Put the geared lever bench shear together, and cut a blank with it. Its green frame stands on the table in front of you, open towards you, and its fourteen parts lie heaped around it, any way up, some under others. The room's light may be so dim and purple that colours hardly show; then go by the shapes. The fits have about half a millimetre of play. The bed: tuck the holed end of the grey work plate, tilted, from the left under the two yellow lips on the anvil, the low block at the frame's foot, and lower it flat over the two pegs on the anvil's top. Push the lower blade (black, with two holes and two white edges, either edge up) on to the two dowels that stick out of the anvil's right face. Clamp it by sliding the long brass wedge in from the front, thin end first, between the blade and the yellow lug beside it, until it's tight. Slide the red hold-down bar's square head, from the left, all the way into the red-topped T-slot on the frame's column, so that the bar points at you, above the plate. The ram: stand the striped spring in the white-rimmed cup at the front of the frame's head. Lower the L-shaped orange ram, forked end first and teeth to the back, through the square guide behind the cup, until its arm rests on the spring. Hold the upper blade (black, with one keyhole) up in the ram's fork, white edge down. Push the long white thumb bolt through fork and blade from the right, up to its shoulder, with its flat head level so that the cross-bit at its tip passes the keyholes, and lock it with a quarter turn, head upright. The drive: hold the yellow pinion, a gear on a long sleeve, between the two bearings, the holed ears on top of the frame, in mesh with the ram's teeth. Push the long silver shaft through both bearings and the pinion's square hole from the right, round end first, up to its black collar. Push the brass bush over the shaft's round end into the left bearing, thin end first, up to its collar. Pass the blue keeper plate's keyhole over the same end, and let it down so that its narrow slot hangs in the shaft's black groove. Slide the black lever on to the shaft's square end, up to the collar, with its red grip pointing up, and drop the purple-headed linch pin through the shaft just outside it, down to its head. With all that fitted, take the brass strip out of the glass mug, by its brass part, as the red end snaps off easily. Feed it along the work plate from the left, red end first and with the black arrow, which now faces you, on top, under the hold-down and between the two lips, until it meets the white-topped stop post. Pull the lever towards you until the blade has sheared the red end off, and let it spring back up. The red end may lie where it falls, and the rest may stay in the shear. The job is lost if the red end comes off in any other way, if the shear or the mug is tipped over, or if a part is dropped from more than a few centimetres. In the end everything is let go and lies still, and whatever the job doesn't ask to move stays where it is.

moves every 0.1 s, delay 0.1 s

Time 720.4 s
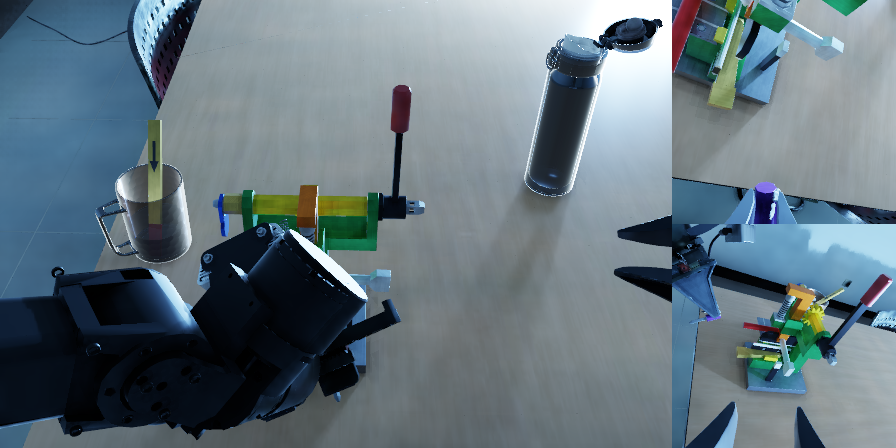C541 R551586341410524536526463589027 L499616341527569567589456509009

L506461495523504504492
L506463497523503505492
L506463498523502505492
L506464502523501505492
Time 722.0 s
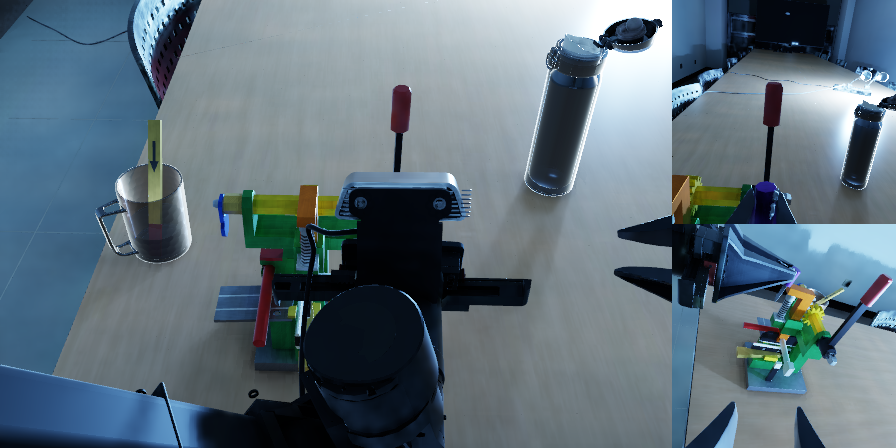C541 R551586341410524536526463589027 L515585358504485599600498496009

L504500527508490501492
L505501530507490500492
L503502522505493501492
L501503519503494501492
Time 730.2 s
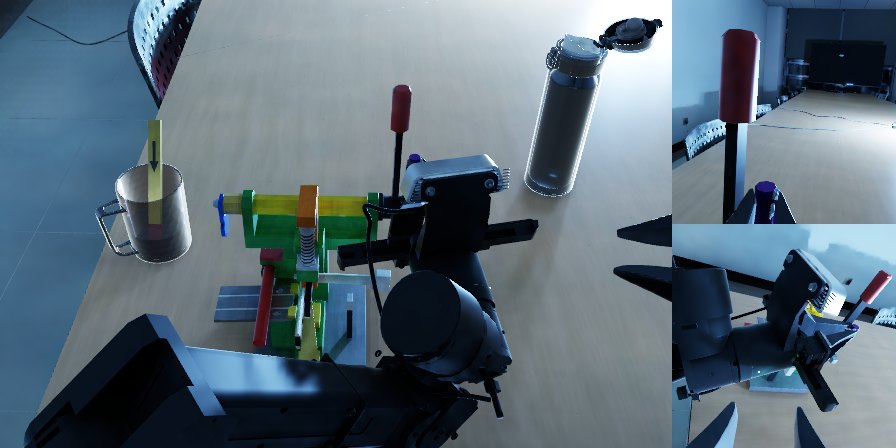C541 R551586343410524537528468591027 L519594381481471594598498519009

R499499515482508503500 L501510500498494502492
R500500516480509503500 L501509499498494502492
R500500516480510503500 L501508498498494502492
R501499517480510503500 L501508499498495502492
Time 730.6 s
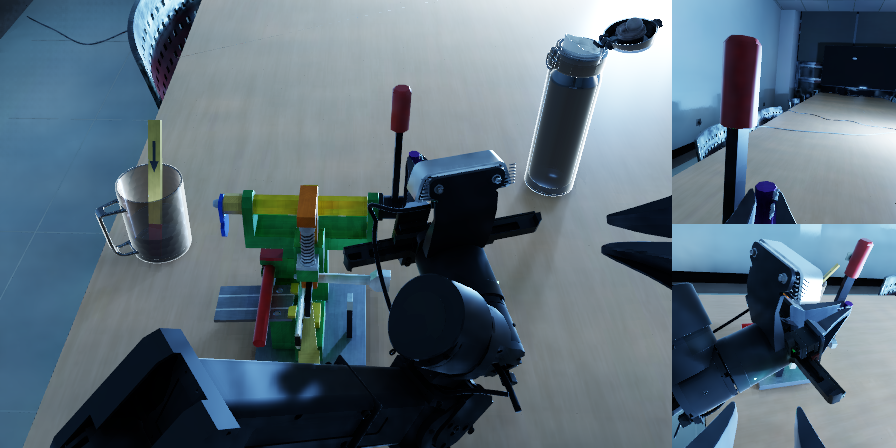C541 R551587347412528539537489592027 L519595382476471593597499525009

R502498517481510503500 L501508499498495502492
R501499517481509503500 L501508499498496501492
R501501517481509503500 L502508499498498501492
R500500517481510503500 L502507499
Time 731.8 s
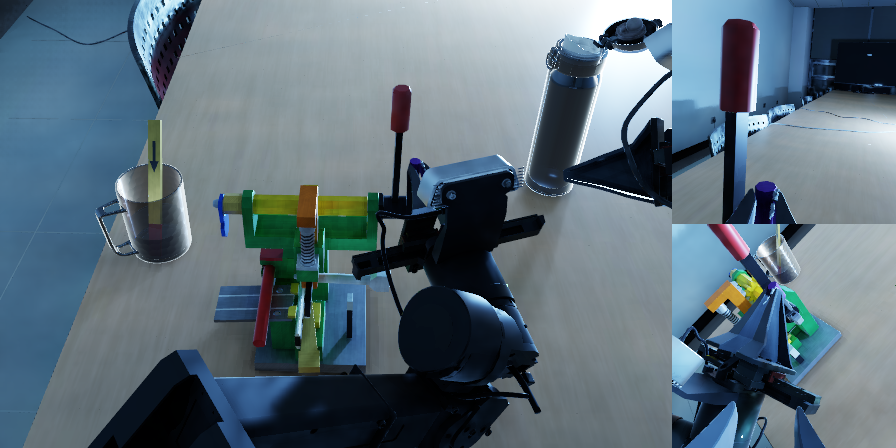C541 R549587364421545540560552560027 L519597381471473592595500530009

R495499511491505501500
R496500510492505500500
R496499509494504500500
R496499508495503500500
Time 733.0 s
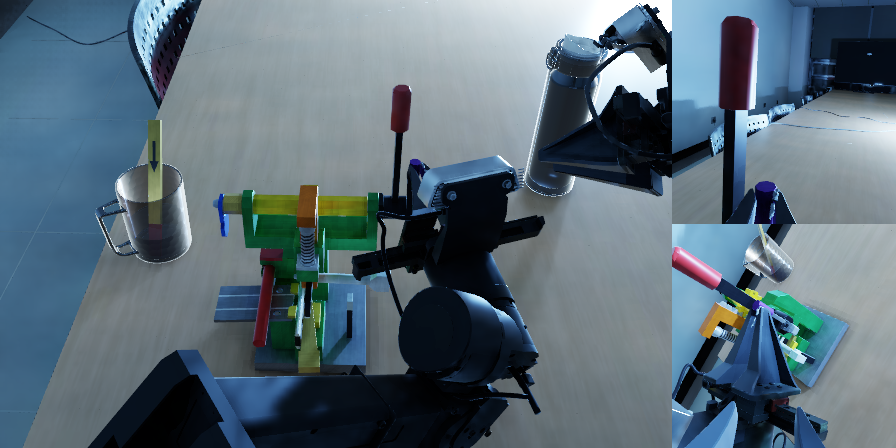C541 R546588370422550538563565543027 L519597381472473592595501530009

R500498502
R500498501
hold
hold
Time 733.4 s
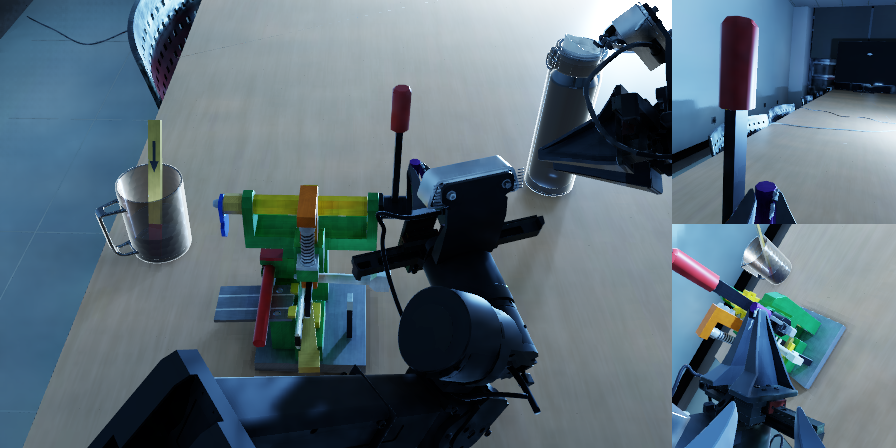C541 R546588370423550539563564543027 L519597381471473592595501530009

hold
L500502499498498500492
L500503498497496499492
L501506498498497500492
L502510498
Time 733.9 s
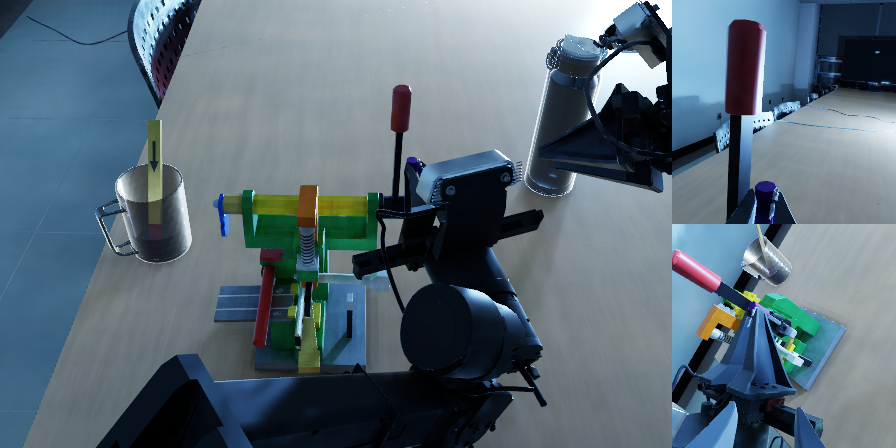C541 R546587370423550539563564544027 L519597381468475591594500533009

L501507498
L500504499
L500504499
L500504499
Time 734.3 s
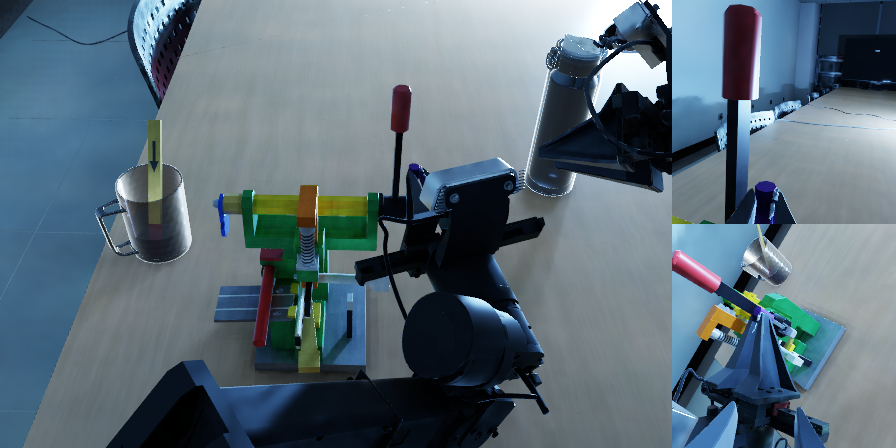C541 R546587370423550539563564544027 L519598381469474591595501533009

L500504499
L500504499
L500504500
L500504500
L500503500
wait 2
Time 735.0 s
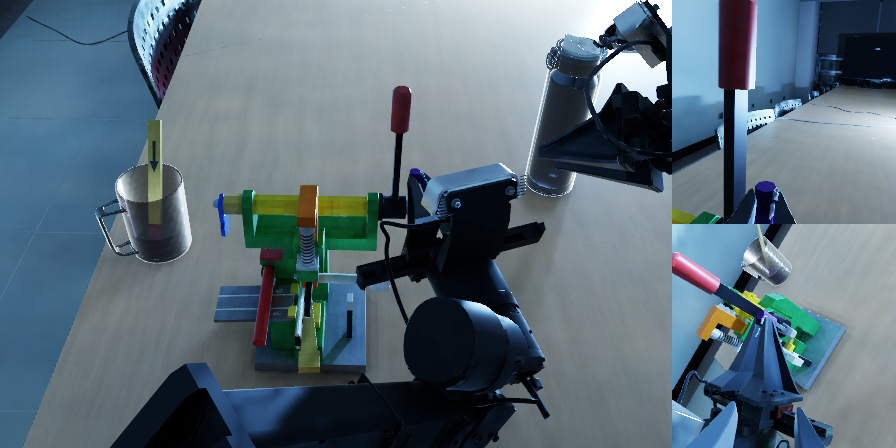C541 R546587370423550539563564544027 L519599381469475592594501533009

hold
L499502500
L500505500
L500507500
L500508500499499500492
L500506500
L500505500
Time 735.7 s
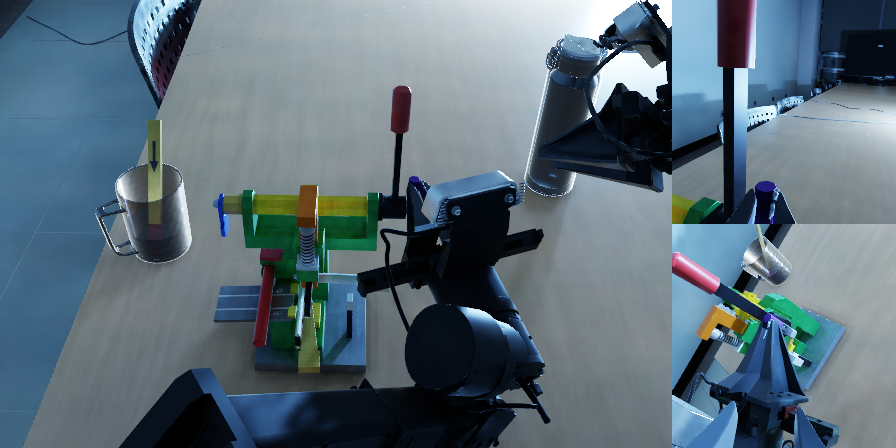C541 R546587370423550539563564544027 L519602381468476591594501534009

L500503500
hold
L500498499
L500498499
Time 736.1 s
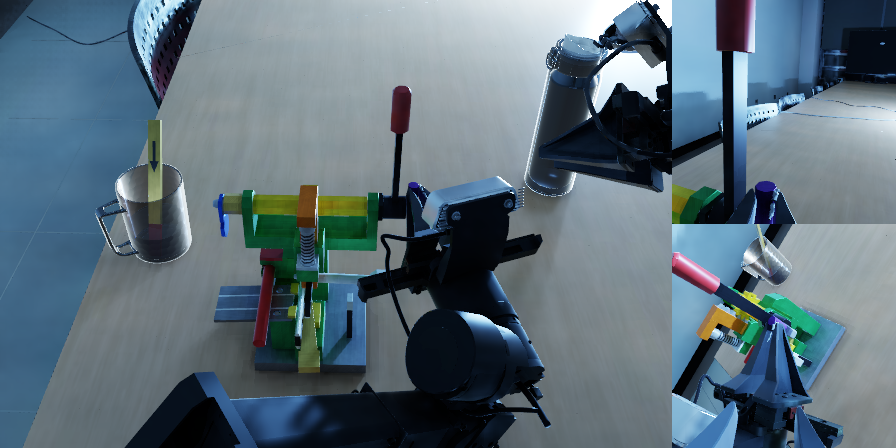C541 R546587370423550539563564544027 L519604381467476591594502534009

L501498500
hold
hold
hold
hold
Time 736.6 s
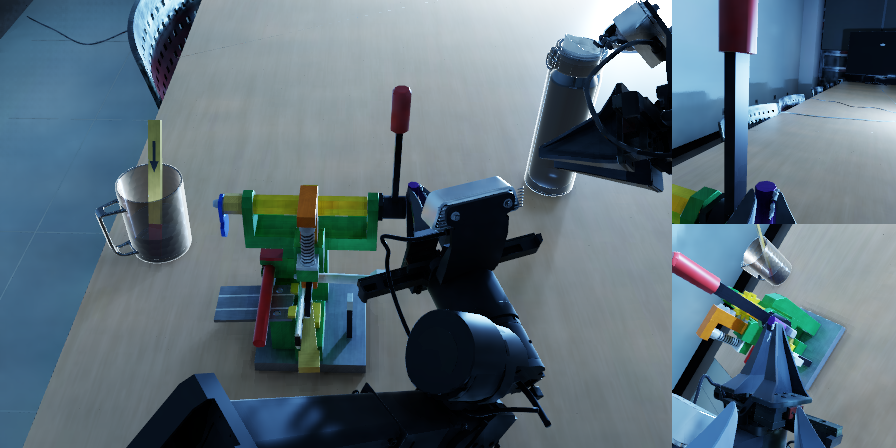C541 R546587370423550539563564544027 L519603381467476591594501534009

L500499500
L500500499
L500500500500500500514
L500498500500500500507
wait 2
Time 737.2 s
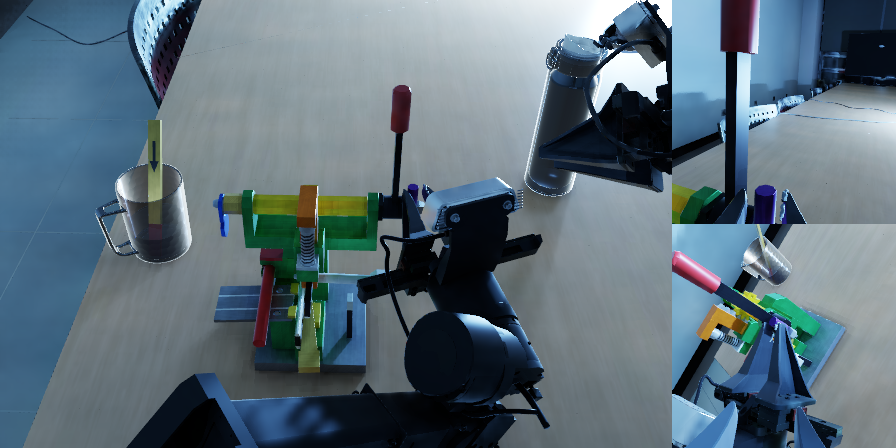C541 R546587370423550539563564544027 L519603381468476591594501534016

hold
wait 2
R511504490504500499500 L503501493
R521507480508499499500 L505503486
R518505484507499500500 L505503486
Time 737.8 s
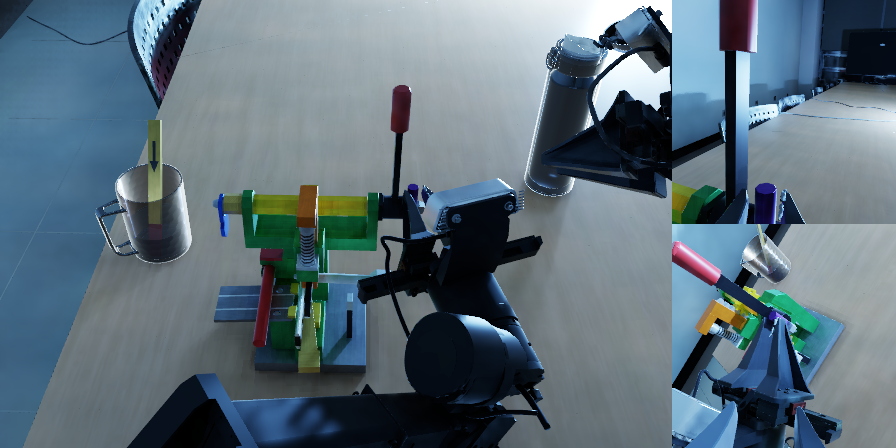C541 R548588367423550540564562546027 L520603380467476591594502534016

R515505482510498501500 L505507484
R516509476514496501500 L502508484498500500500
R518507477514497500500 L502508484
R513508477517496499500 L496502486497501499500
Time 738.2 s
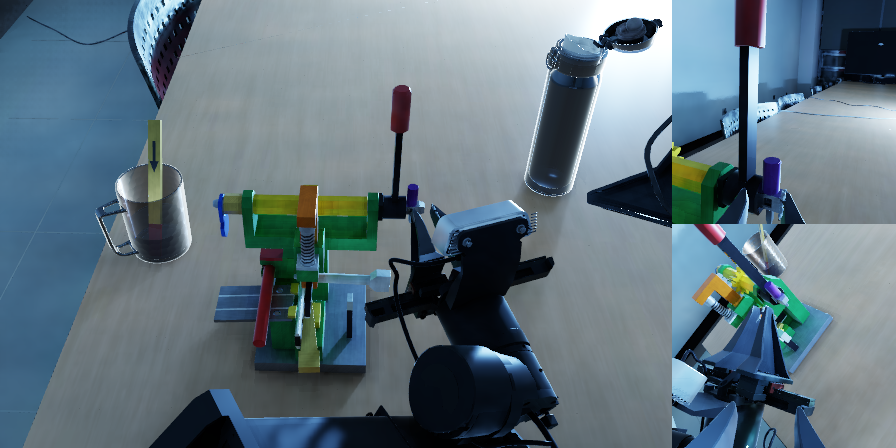C541 R556592358423545546564554555027 L521606373468477592594503533016

R509510474520495500500 L488495490497501498500
R502512474522495500500 L483491492497501496500
R496511478523495500500 L483492492497501496500
R486509484523495500500 L484494493497502497500
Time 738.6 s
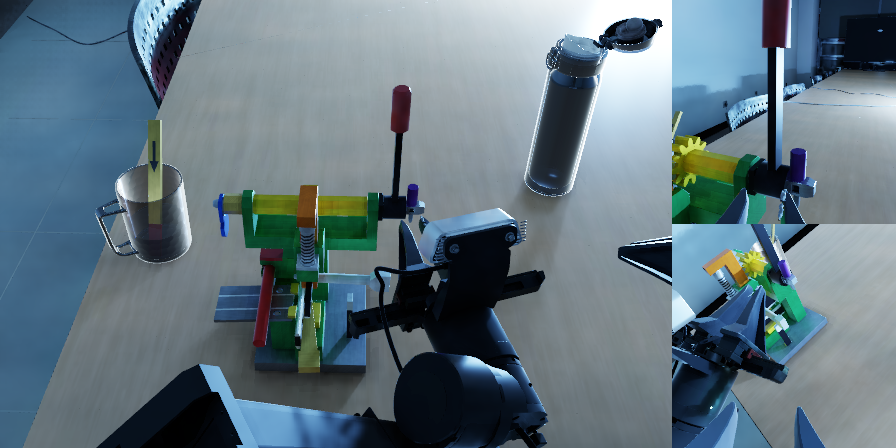C541 R557596348422534552562537569027 L516604370469482593595505532016

R480509487522496500500 L485494493496502497500
R476507492518497500500 L485493494496502497500
R475505496516497501500 L484493494496502497500
R477504499512498501500 L482492494494502497500
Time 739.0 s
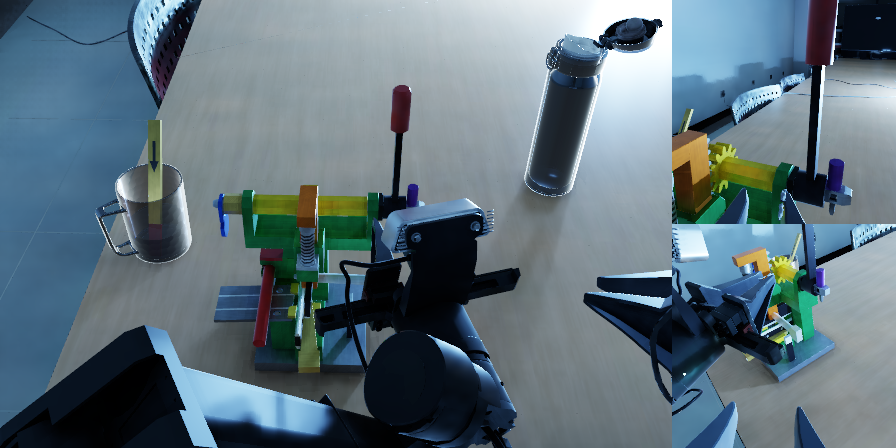C541 R548600344419521555558517579027 L510601367471487595595505529016

R480504501510499500500 L479490493493502497500
R482503503508500500500 L477489493493502497514
R483504503507500500500 L477490494493502497514
R484503503506501501500 L475489495491503497509
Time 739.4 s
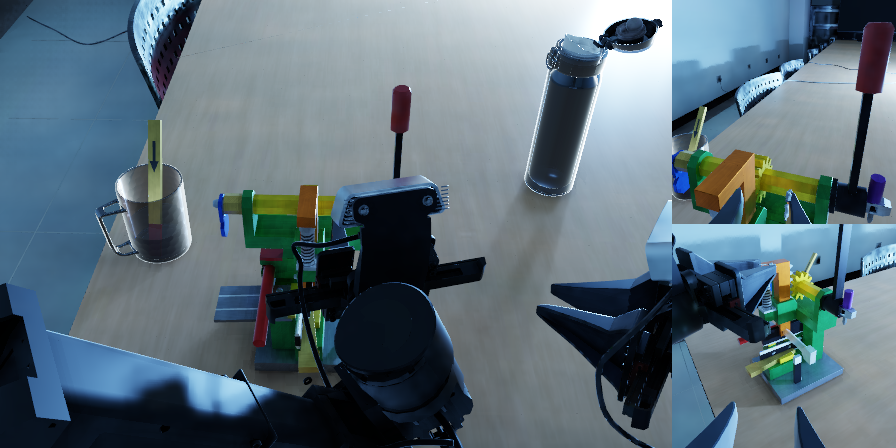C541 R540601344418515555556507582027 L501595364474496596596506527028

R485504504504501501500 L472486495490504497500
R492503504 L469485499489505497500
R499502503 L469488502488505497500
R501503502 L469490503487505498500
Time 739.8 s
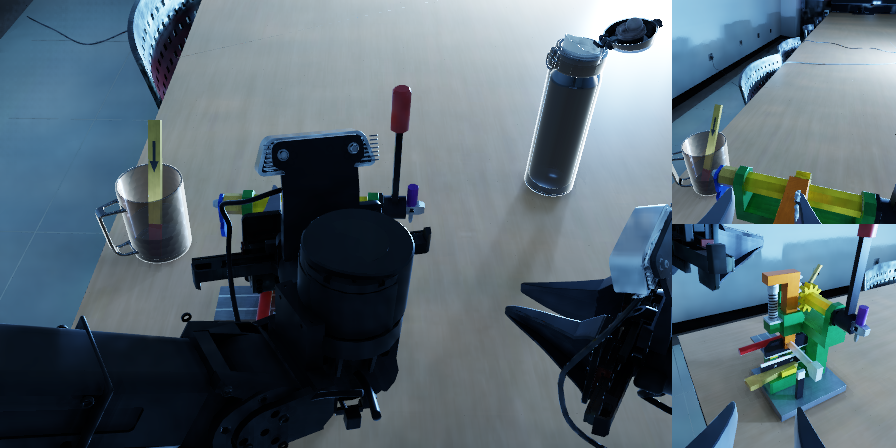C541 R536601344418512555556503583027 L489588364479509597598506520029

R501503501 L468492508487504498500
R501503502 L469491514487504497500
R501503501 L469492517487504497500
R501502501 L480496511491503499500
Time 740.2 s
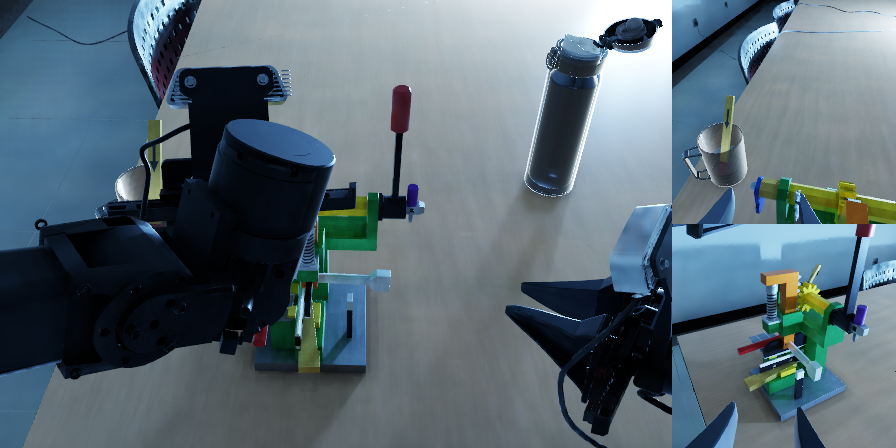C541 R536602344418513556556504582027 L477583368485526595599506514029

L483501515492503499500
L481504522491504499500
L473503528491503498500
L483501518494502499500
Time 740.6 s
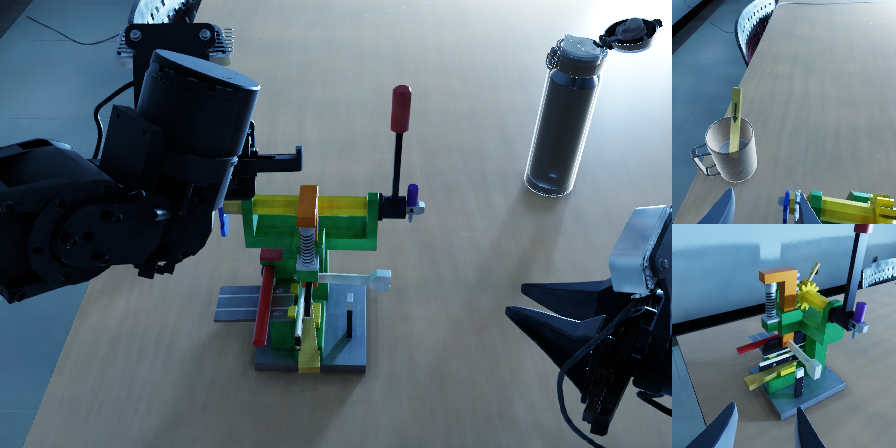C541 R536602345418513556557505582027 L468584376490537592599505509029

L488505520494503499500
L487510526493503499500
L480514533492503499500
L488511522495502500500
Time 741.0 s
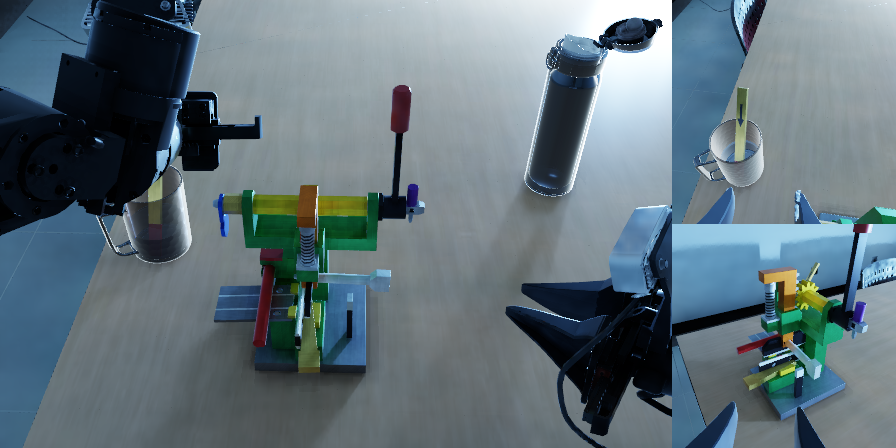C541 R536602345418513556557505582027 L462587385493545589600503506029

L491511522496502500500
L489513527495503500500
L483518533494502500500
L489513522496501500500
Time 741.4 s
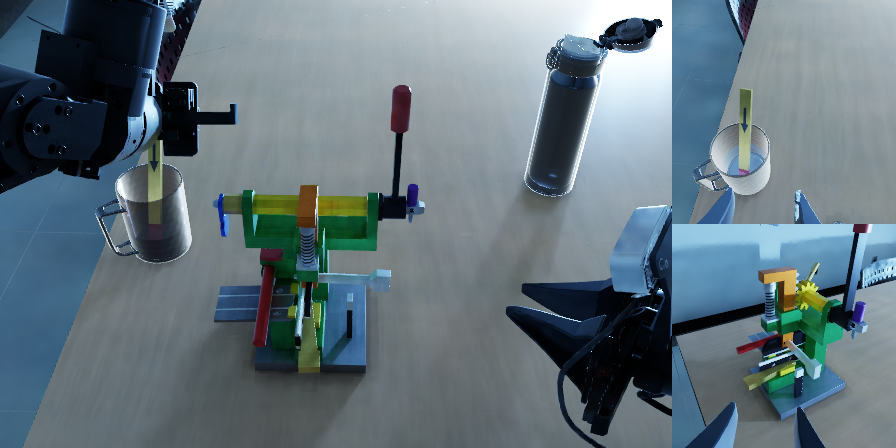C541 R536602345418513556557505582027 L457591394496551586600503503029

L493514522496502500500
L491515527496502499500
L485521533495502499500
L490516522496501500500
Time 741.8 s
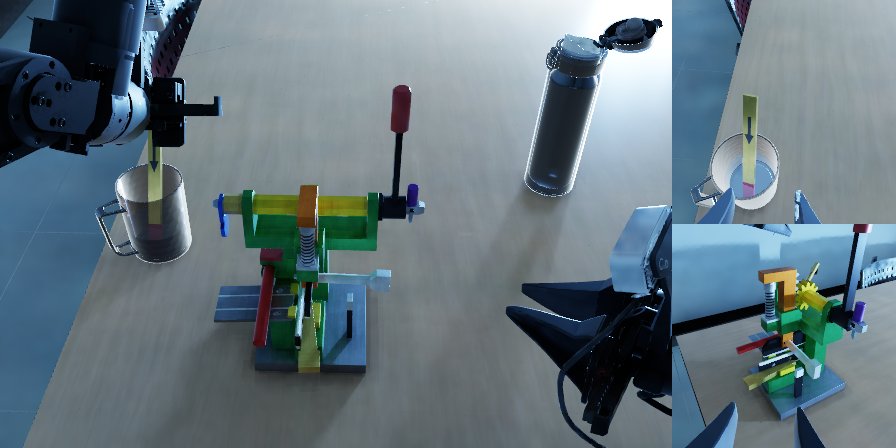C541 R536602345418513556557505582027 L453597403499557582600502500029

L493515522497502500500
L494515524
L490519526497501500500
L491515522
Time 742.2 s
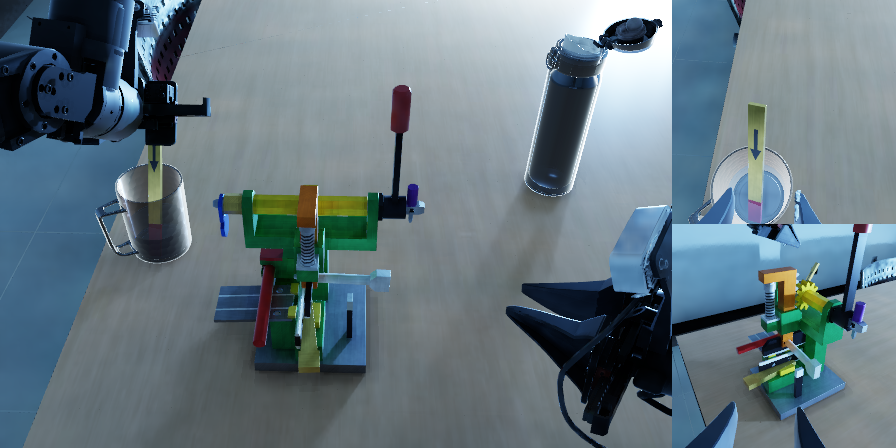C541 R536602345418513556557505582027 L449604411500561580600502499029

L496508515
L497507512499501500500
L497507512
L496508511
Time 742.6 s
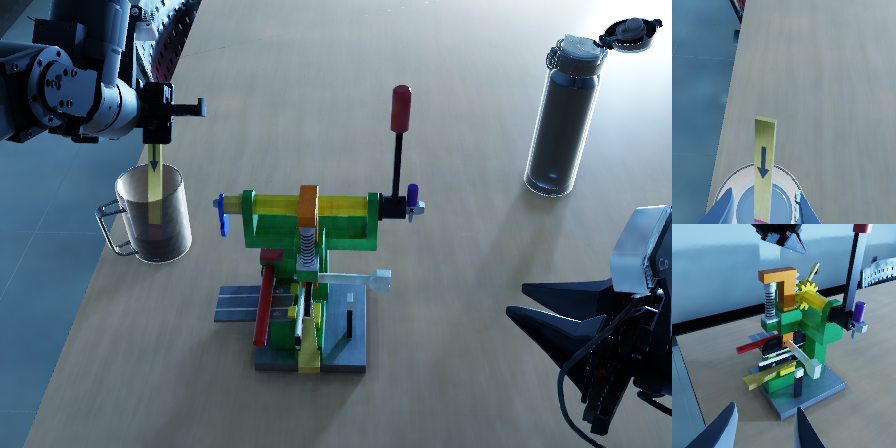C541 R536602345418513556557505582027 L448606415502562579600501497029

L496508510499500500500
L498506509
L498505509
L497506509
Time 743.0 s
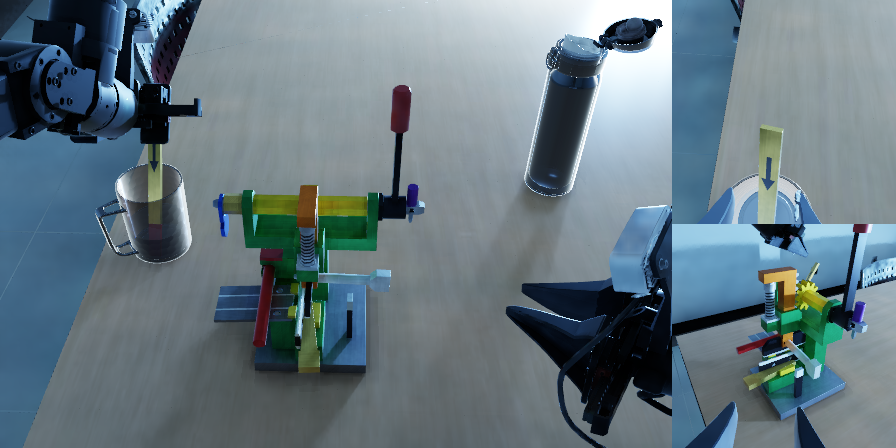C541 R536602345418513556557505582027 L447609418502563578600500497029

L497506508499500500500
L498504506
L499502503
L500502503
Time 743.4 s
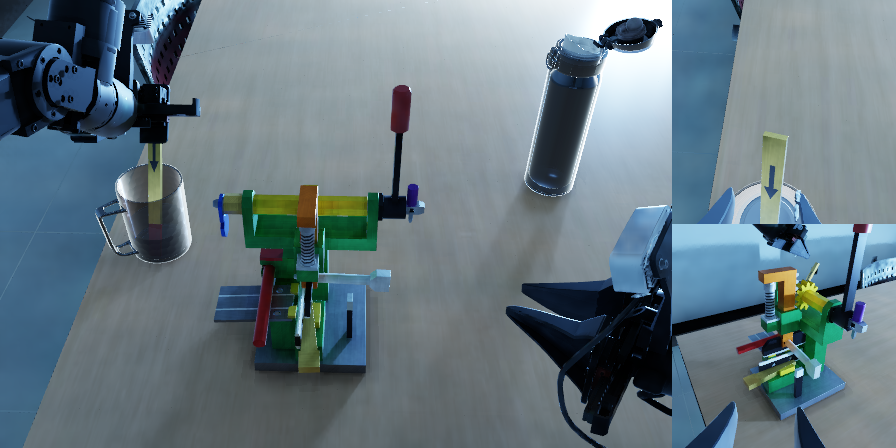C541 R536602345418513556557505582027 L446610419503564577600500497029

L500501503
L499501503
hold
hold
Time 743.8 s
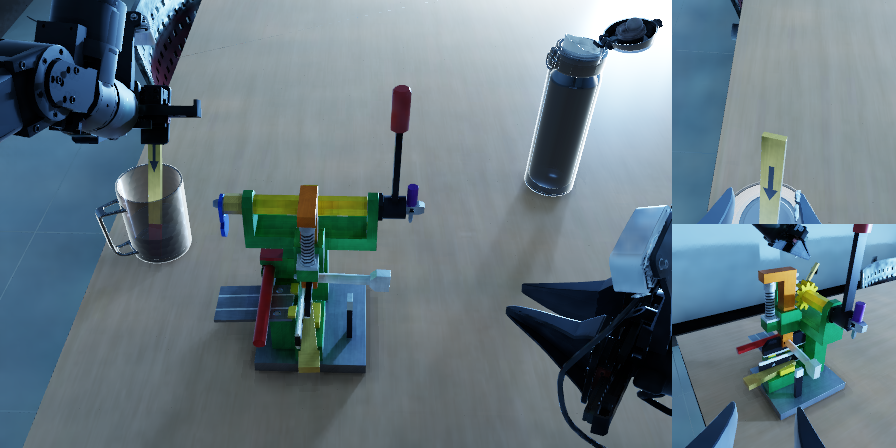C541 R536602345418513556557505582027 L446610420503564577600500496029

hold
L499499501500503499500
L499499501500507497500
L499500502500509496500
L498499502500509496500
L500499500500506497500
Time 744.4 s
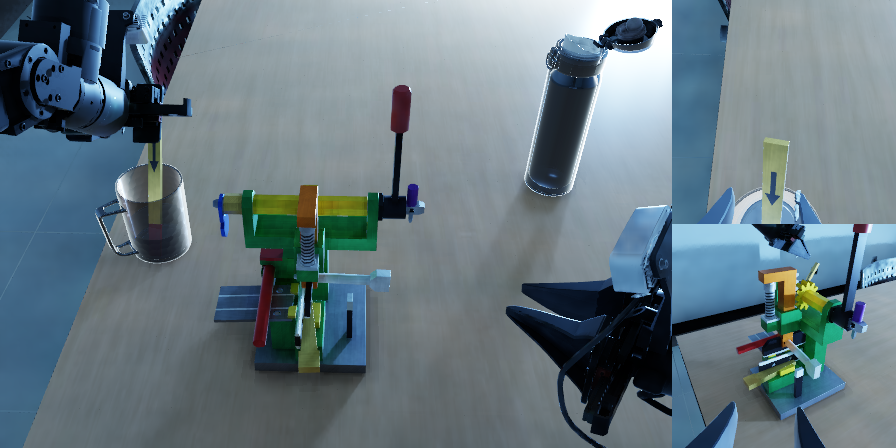C541 R536602345418513556557505582027 L445610421511564576599496488029

L502499499500503499500
L503499499
L502499499
L502500499
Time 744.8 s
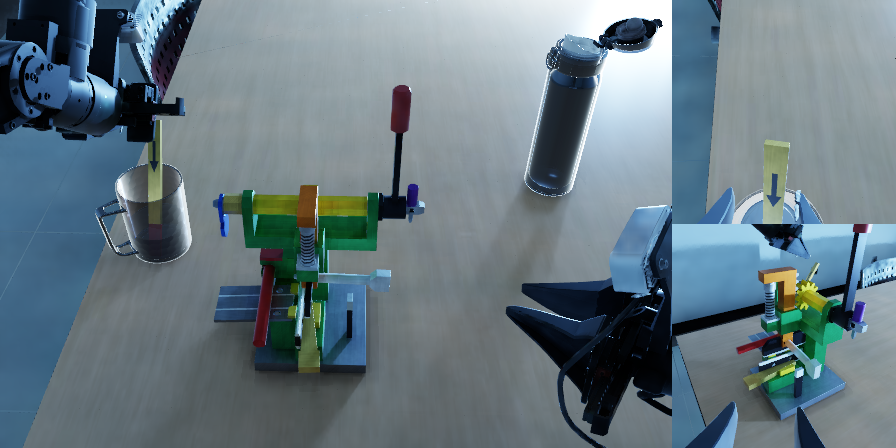C541 R536602345418513556557505582027 L445610421514564576599495486029

L502500499
L502499499
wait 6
L501505507500502498500
L502510513500504497500
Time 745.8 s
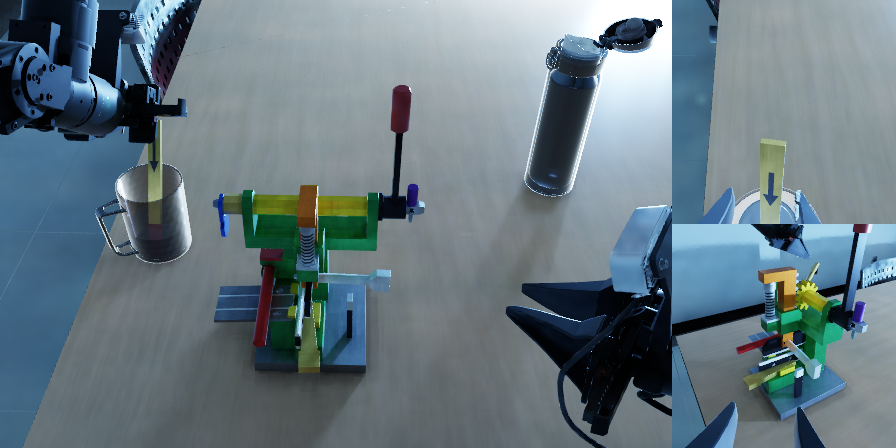C541 R536602345418513556557505582027 L446610421515563576599495485029

L502511513500504497500
L500514511
L501509511
L502508511500501499500
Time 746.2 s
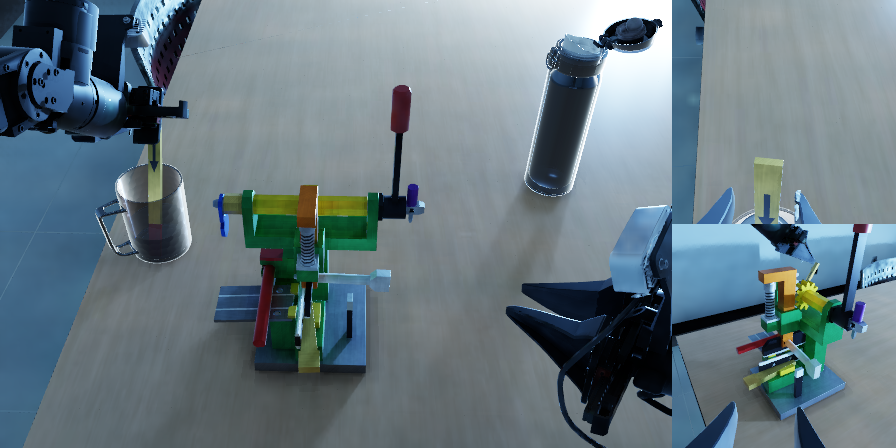C541 R536602345418513556557505582027 L447614425519563575598492482029

L502509509
L500508505
L500507504
L501507506
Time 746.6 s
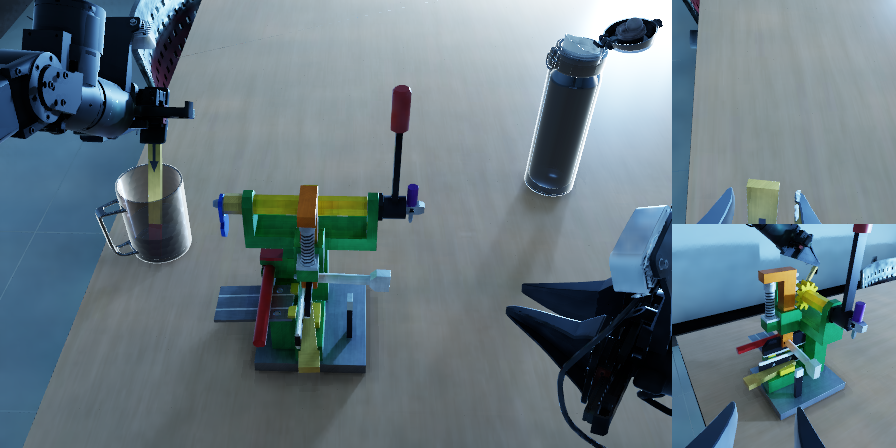C541 R536602345418513556557505582027 L448615428520562576598492481029

L501509506
L501511505
L500508503
L500506501
